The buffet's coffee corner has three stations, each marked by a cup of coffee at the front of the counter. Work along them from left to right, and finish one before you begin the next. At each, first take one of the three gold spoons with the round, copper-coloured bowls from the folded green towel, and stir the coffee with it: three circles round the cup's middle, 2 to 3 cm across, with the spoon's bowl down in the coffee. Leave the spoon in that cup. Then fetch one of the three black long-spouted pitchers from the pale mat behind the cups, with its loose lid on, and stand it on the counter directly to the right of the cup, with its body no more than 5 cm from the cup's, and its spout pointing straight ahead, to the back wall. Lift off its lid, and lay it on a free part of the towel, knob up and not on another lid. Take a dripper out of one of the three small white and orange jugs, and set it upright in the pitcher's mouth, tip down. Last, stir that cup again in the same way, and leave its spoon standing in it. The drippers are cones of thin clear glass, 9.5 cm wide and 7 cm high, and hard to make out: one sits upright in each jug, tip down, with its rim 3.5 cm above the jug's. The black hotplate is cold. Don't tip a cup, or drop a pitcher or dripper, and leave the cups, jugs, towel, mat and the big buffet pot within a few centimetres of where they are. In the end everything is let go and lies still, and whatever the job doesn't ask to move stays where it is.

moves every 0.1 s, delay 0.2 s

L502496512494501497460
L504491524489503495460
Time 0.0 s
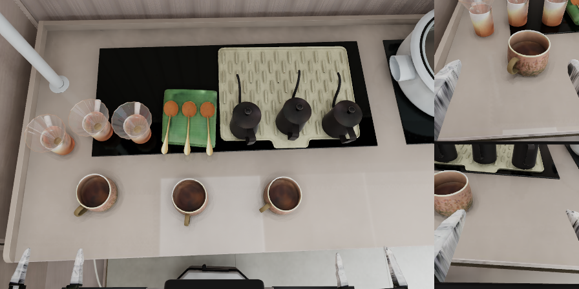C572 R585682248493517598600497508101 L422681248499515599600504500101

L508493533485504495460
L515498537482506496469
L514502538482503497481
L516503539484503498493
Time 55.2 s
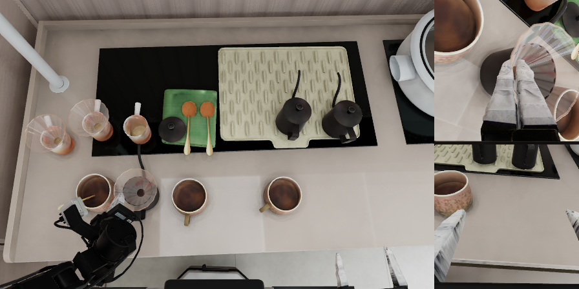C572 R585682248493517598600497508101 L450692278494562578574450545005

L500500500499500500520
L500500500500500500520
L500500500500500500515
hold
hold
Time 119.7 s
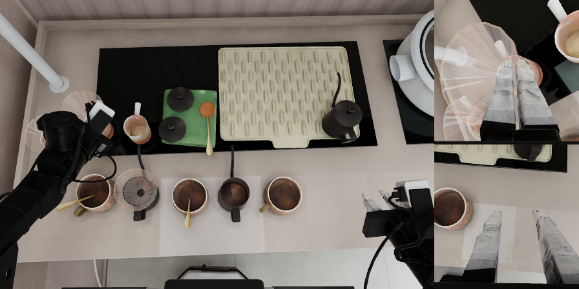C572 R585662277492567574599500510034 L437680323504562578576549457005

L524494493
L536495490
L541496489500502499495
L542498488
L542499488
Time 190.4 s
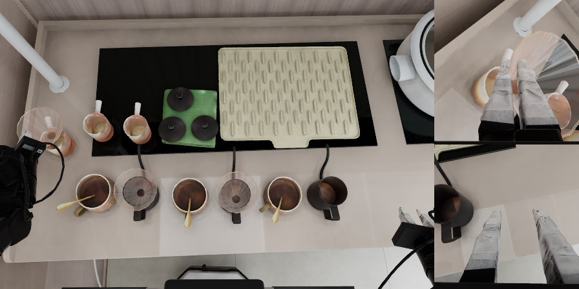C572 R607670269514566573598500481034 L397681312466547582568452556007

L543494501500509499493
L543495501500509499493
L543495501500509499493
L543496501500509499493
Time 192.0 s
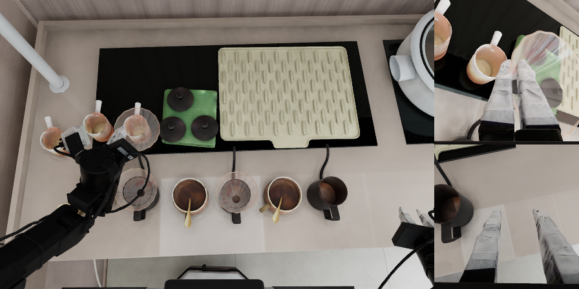C572 R607670269514566573598500481034 L454673313502546589585452523007

L542504498498508500493
L543504497498509500493
L543504497498509500494
L542505496498508501493
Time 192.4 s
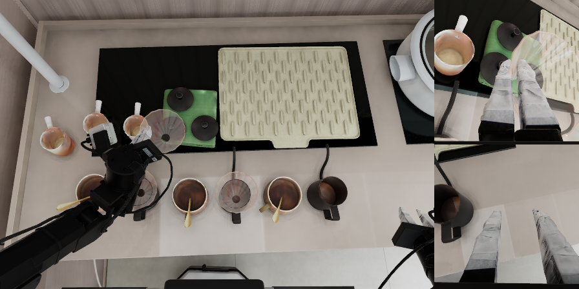C572 R607670269514566573598500481034 L468672313511546588586452514007

L542505495498508501493
L543505495498509500493
L543506494499509500494
L542506493499509501493
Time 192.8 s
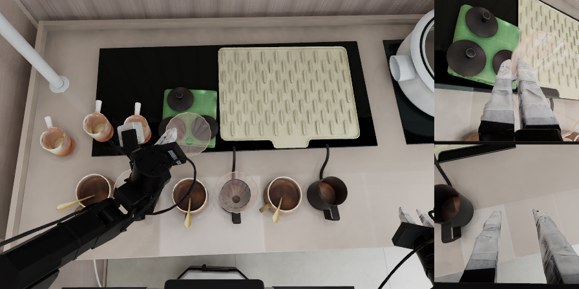C572 R607670269514566573598500481034 L483672312520547586587452506007

L542507492498509501493
L542507492498509501493
L542507491498508501493
L543509490498509501494
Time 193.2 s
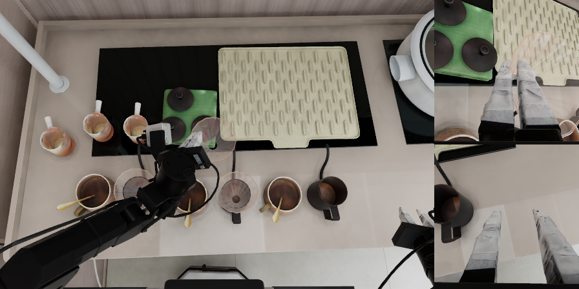C572 R607670269514566573598500481034 L497672310528547584587452497007

L543509489499509501494
L542510489499509501493
L542510488498509501493
L541510487498509501494
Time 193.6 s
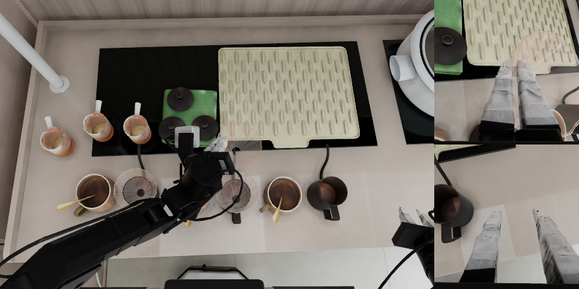C572 R607670269514566573598500481034 L511672308537547580587452489007

L541510487498509501493
L541511486498509501494
L542511486499509502494
L542511486499509502493
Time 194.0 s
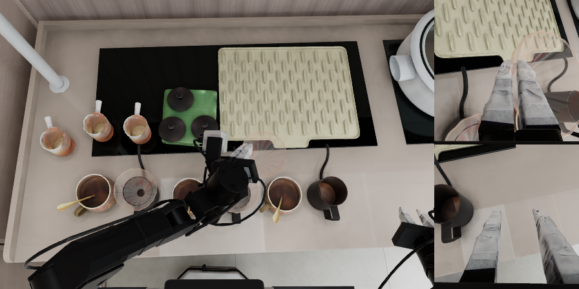C572 R607670269514566573598500481034 L525673304545548576585451481007

L542512485498509501493
L541513486498509501494
L540513486499509501494
L540514486499509501494
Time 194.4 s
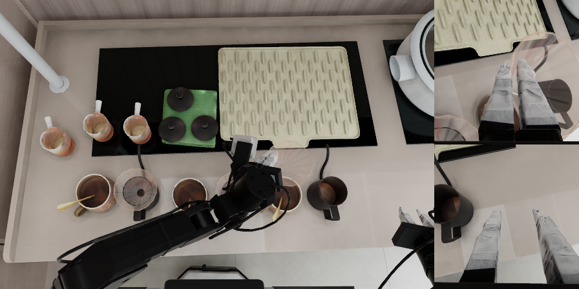C572 R607670269514566573598500481034 L539673300552548571583451472007

L541515485498509502494
L541516485498509502494
L538517486499508501494
L527517490499506501494
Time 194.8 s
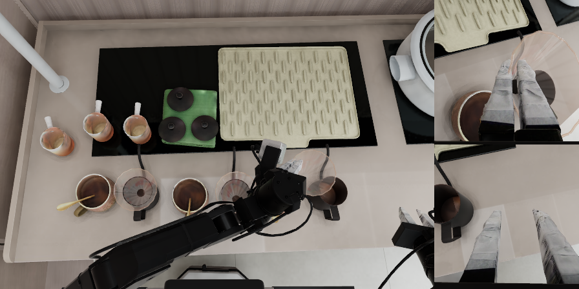C572 R607670269514566573598500481034 L553674296559548565579451464007

L522519491498505502494
L520518492499505502494
L519514492499505501494
L517514492499504501494
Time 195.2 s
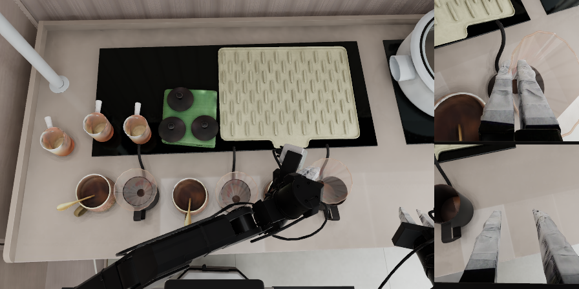C572 R607670269514566573598500481034 L562678293563549560577451458007

L512512494499503501494
L509513495499503501494
L508513495499503502494
L507512496
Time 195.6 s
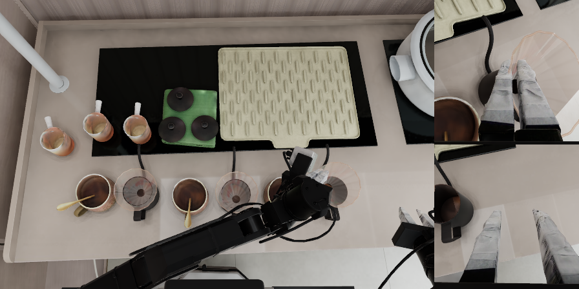C572 R607670269514566573598500481034 L567680292566549558575451455007

L508511496
L508512495499503501494
L506511495499503500494
L504509496
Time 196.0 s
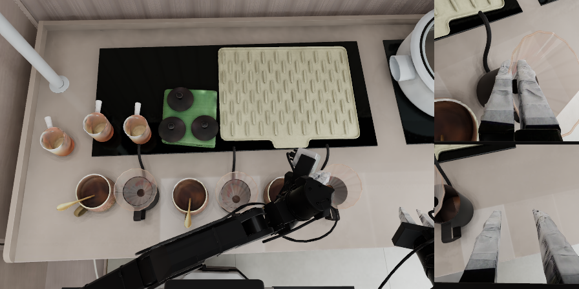C572 R607670269514566573598500481034 L569682291566549557575452454007

L502505497
L501501497
L501501498
L501500498
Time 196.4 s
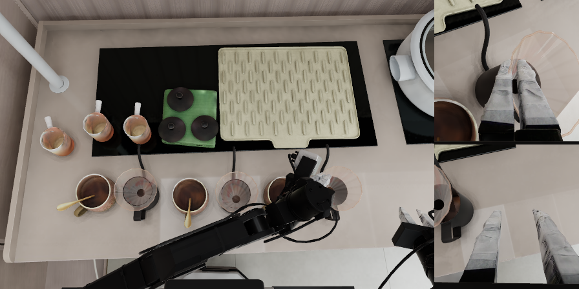C572 R607670269514566573598500481034 L570684291567549555574452453007

L501500498
hold
L503508500
L504514502499500501494
L504518502
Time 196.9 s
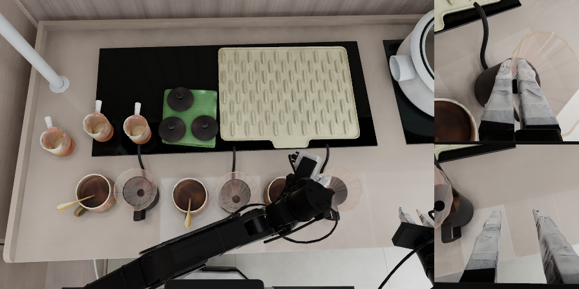C572 R607670269514566573598500481034 L570684290567549555574452453007

L503520503
L502516502
L501513502498500501494
L501511502
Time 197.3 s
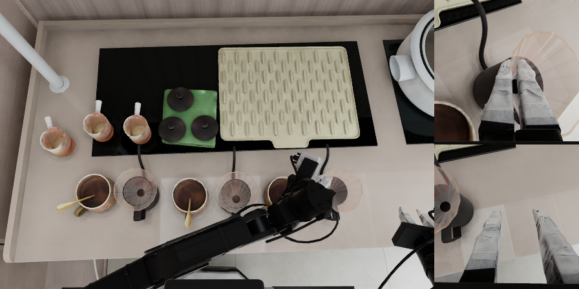C572 R607670269514566573598500481034 L572688290567550554574452453007

L500511503
L499513504
L499513504
L499510503
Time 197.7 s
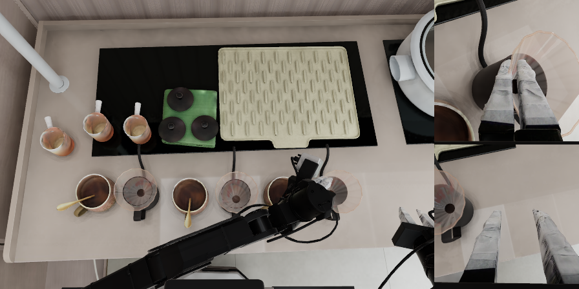C572 R607670269514566573598500481034 L572691290568550553573451453007

L499507502
L499506502
L499505501
L499505501
